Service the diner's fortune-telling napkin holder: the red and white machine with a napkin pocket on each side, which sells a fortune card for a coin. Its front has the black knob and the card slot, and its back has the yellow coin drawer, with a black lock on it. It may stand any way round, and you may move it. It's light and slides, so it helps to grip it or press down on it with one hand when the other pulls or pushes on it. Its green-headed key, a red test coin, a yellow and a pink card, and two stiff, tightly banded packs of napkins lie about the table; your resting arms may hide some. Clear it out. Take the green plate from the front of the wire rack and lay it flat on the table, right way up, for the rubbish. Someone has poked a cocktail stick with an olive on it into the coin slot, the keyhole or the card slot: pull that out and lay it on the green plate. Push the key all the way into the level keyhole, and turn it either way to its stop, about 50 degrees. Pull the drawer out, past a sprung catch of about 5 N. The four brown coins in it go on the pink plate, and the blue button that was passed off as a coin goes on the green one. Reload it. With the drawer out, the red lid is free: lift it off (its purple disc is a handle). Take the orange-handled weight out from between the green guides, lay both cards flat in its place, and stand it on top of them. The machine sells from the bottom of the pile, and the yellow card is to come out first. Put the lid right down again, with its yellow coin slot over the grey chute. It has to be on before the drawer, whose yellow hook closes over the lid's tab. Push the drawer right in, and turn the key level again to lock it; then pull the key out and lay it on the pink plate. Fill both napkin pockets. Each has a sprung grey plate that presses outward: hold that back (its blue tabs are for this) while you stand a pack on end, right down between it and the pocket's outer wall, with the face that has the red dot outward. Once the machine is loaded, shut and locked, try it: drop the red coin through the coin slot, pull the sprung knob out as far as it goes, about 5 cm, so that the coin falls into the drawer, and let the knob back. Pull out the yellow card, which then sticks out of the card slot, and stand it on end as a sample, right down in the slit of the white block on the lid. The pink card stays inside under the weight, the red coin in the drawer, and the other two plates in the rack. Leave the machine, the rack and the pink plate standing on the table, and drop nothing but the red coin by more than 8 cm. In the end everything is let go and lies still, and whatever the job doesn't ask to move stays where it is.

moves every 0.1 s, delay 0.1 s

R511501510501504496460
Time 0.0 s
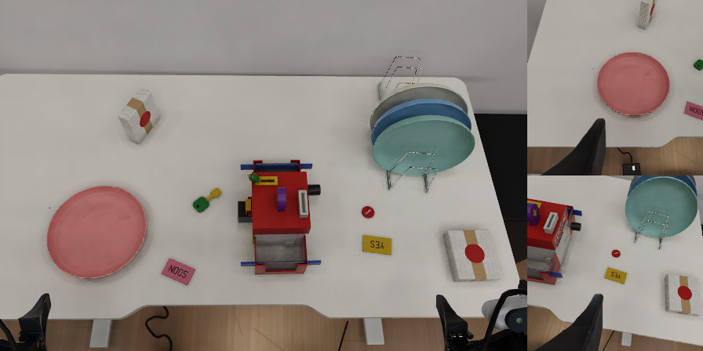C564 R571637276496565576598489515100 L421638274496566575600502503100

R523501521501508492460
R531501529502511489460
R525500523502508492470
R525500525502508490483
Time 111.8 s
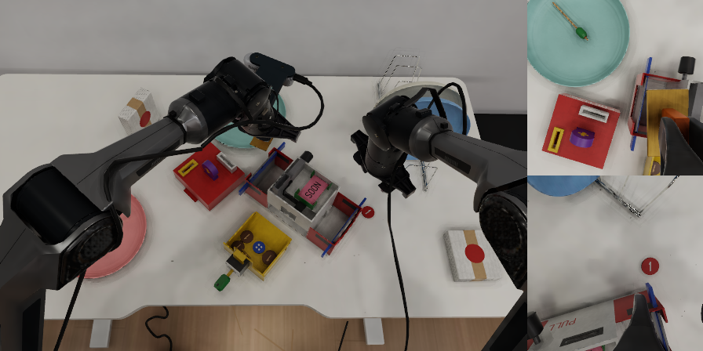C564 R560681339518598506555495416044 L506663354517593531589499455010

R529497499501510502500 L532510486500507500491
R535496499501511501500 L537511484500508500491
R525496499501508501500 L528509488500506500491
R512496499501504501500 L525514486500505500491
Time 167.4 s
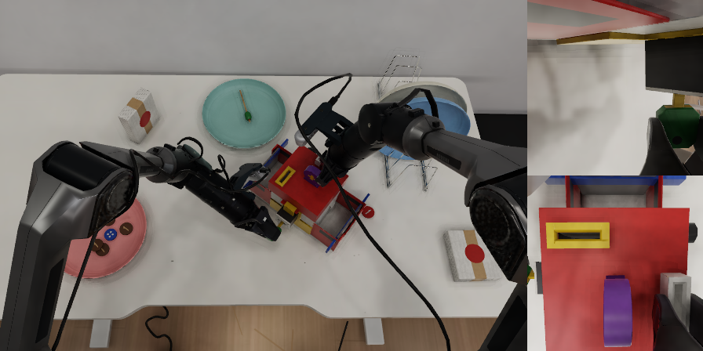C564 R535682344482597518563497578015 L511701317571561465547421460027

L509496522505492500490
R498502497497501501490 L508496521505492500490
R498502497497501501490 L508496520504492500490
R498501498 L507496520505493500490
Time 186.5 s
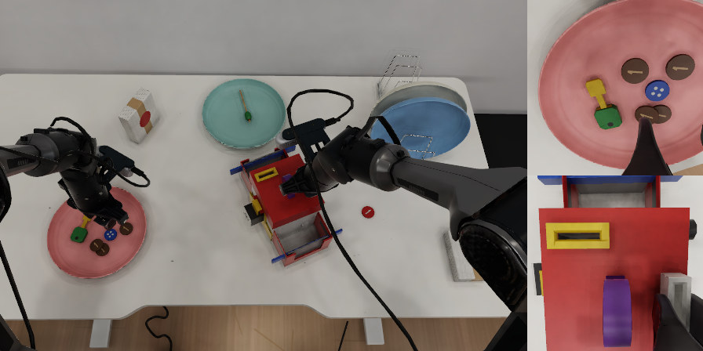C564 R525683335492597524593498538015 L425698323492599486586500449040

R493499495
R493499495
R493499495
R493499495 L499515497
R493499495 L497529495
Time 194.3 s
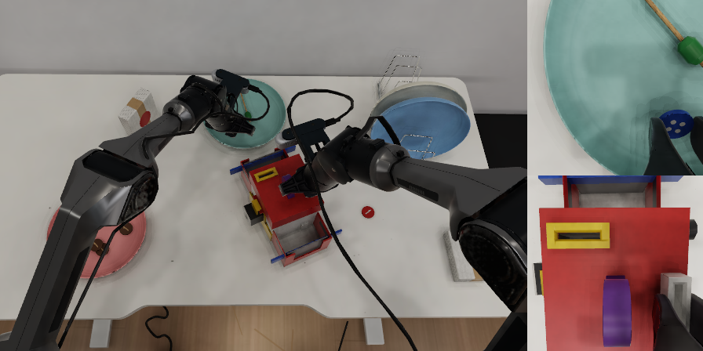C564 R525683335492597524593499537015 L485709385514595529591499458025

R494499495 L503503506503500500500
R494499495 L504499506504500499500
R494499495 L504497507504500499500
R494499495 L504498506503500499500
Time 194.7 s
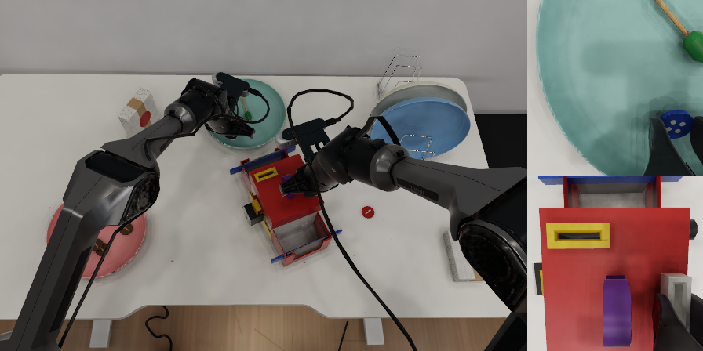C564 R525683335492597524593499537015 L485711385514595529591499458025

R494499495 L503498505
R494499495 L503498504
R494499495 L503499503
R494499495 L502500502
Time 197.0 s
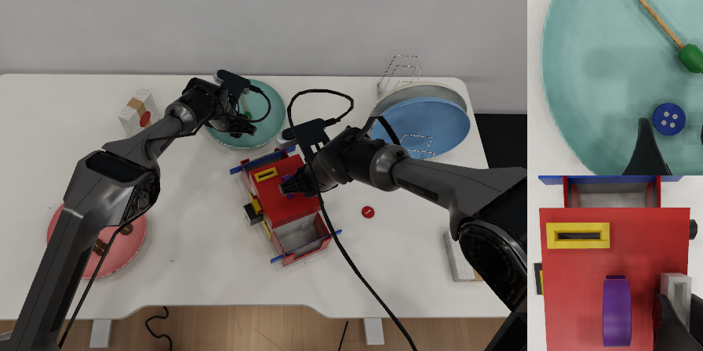C564 R525683335492597524593499537015 L486706386515594532591500458041

R494499495 L489444493
R494499495 L475459493498499501500
R494499495 L462475493497499502500
R494499495 L458487494496499502500
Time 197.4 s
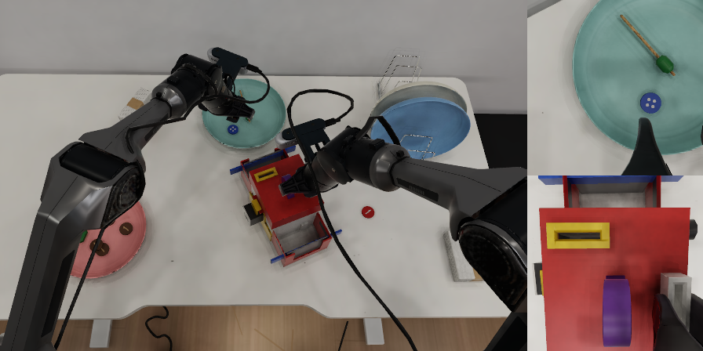C564 R525683335492597524593499537015 L484691385516593533591500458041

R494499495 L455492495496499502516
R494499495 L455492495496499501516
R494499495 L455491494497500501507
R494499495 L468493495
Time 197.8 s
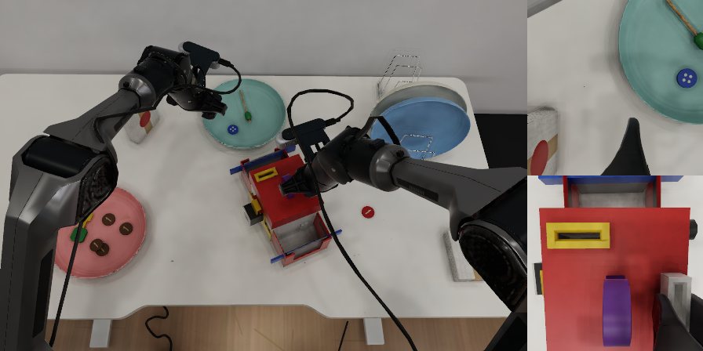C564 R525683335492597524593499537015 L470688384513594531591501459056

R494499495 L468493495497500500500
R494499495 L465493495
R494499495 L458492494497500500500
R494499495 L467494495
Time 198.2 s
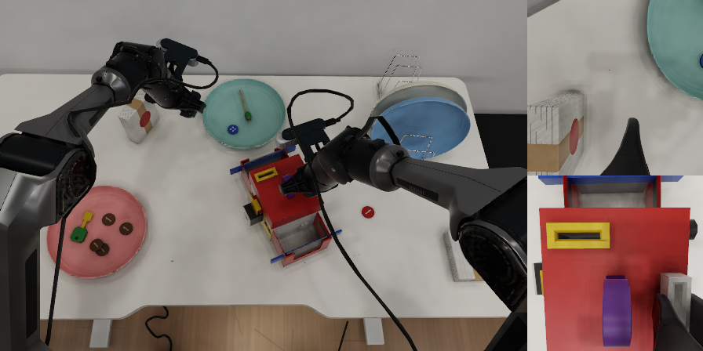C564 R525683335492597524593499537015 L459685383513595529591501459056

R494499495 L466493495497499501500
R494499495 L464493493497500501500
R494499495 L461492492496500500500
R494499495 L468494493497500500500
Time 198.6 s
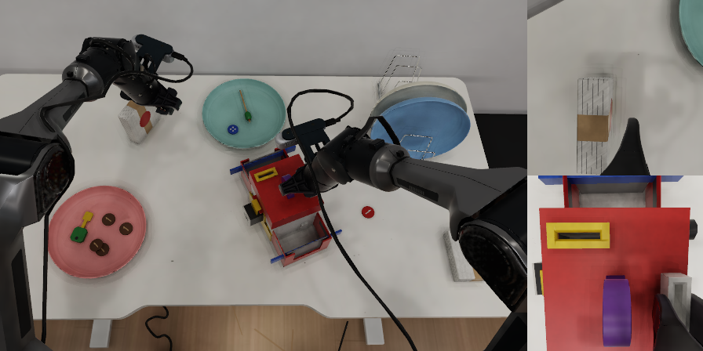C564 R525683335492597524593499537015 L446682382511595528591502459056

R494499495 L472495493497499500500
R494499495 L476496493497500500500
R494499495 L479496493497500499500
R494499495 L481496493497500499500
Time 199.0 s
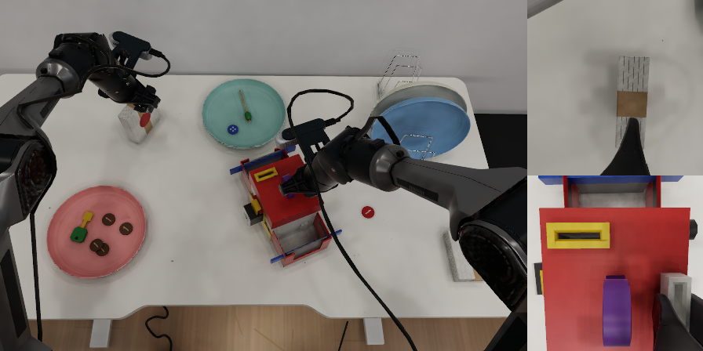C564 R525683335492597524593499537015 L439681382510596527591502460056

R494499495 L484497494497500499500
R494499495 L487497494
R494499495 L488498495
R494499495 L489496496
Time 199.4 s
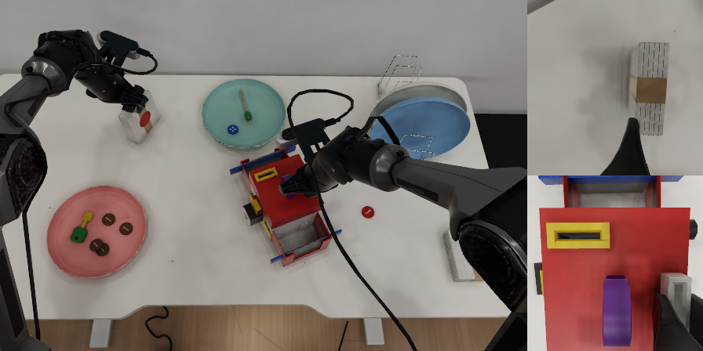C564 R525683335492597524593499537015 L434680381510596526592501460056

R494499495 L490496496
R494499495 L490495496
R494499495 L492496496
R494499495 L495498496
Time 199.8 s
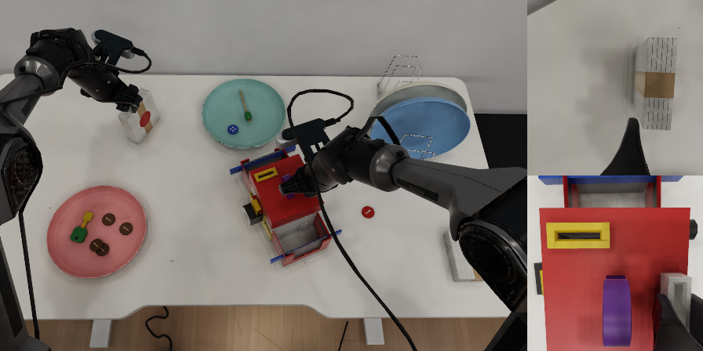C564 R525683335492597524593499537015 L431679381510596526591501459056

R494499495 L497498496
R494499495 L498499496
R494499495 L498499496
R494499495 L498499496
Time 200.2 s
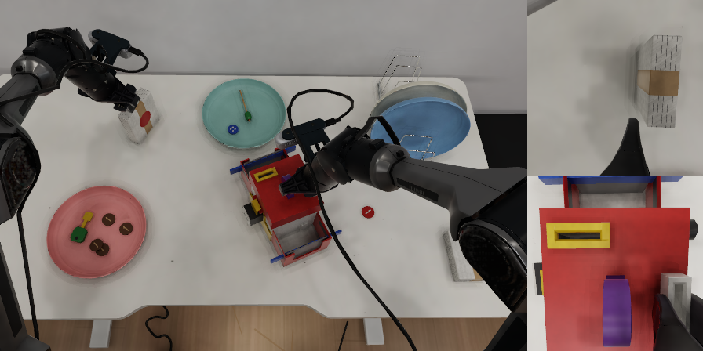C564 R525683335492597524593499537015 L431679381510596526591501460056

R494499495 L499499496
R494499495 L499499497
R494499495
R494499495
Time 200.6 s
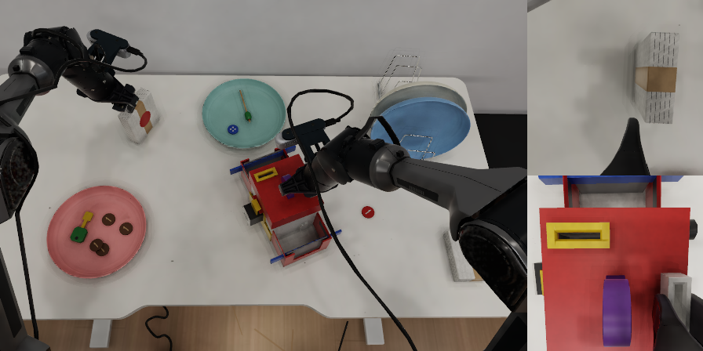C564 R525683335492597524593499537015 L430679380511596525591500459056

R494499495
R494499495
R494499495
R494499495 L501515503500503501500
R494499495 L501530507500505501500
R494499495 L501532507500506501500
R494499495 L503533509500504500500
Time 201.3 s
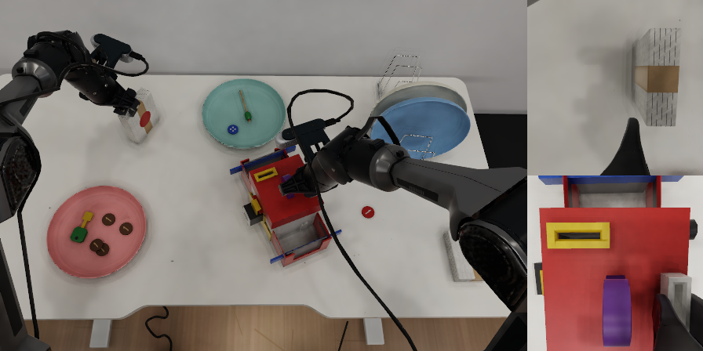C564 R525683335492597524593499537015 L431683380511597523590500456056

R494499495 L505530512
R494499495 L505523513
R494499495 L503518513503500500500
R494499495 L502509511504500500500
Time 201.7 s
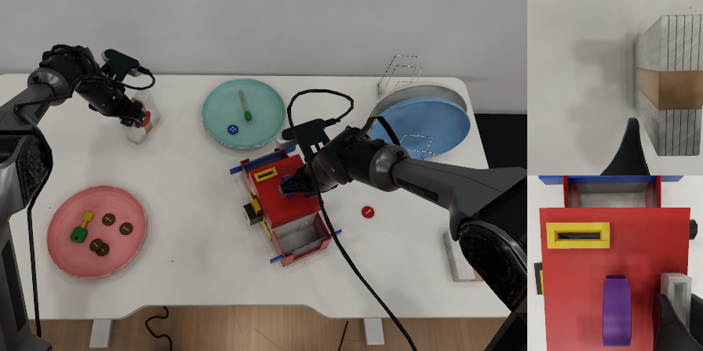C564 R525683335492597524593499537015 L431694381512597520589498454056

R494499495 L502503510504500500500
R494499495 L502500509503500500500
R494499495 L502501507
R494499495 L502501506502500500467
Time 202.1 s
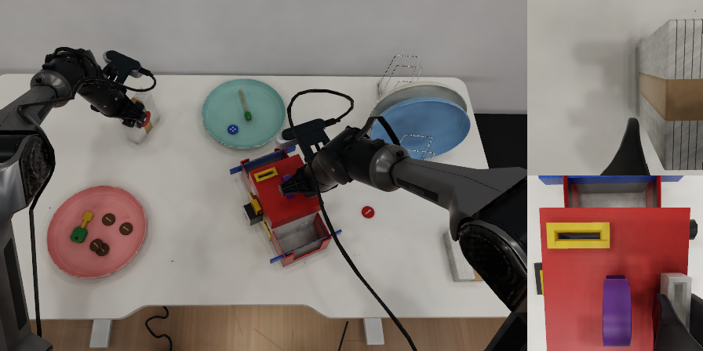C564 R525683335492597524593499537015 L431695382512597522589499454056

R494499495 L502501505502500500467
R494499496 L502500505502500500481
R494499495 L502500504502500500495
R494499495 L502500504501500500495
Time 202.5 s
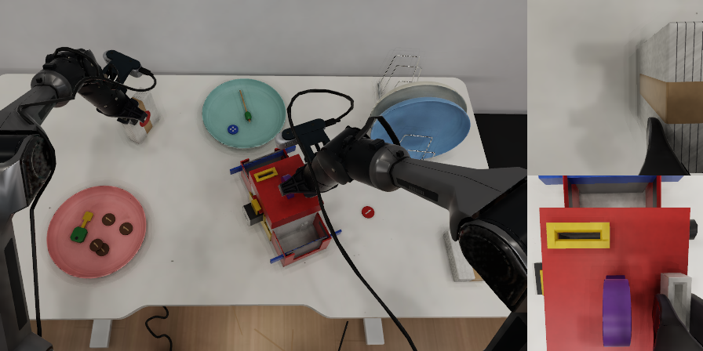C564 R525683335492597524593499537015 L431695383512597523589499455028

R494499495 L502500503501500500495
R494499496 L502488501500500500505
R494499496 L501475499
R494499495 L500464498
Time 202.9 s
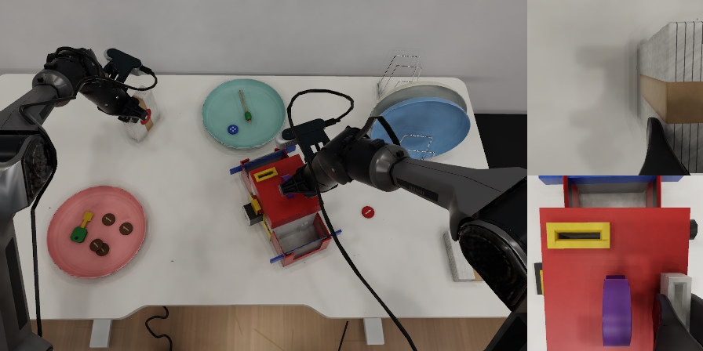C564 R525683335492597524593499537015 L432694384512596523589500454028

R494499495 L499457497
R494499496 L499467497
R494499495 L498481496
R494499495 L498491496
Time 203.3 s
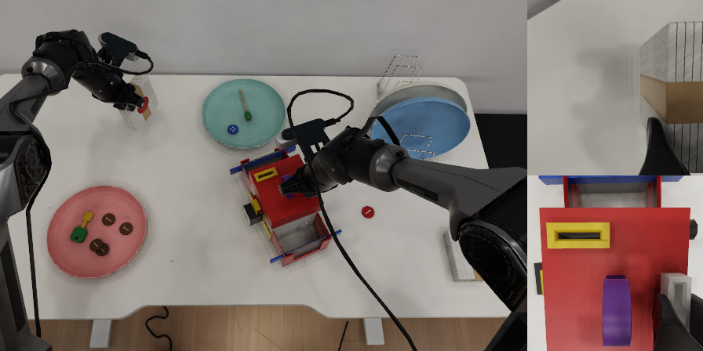C564 R525683335492597524593499537015 L432684384513596524589499454028

R494499495 L498495496
R494499495 L498494496
R494499495 L498495496
R494499495 L498495497
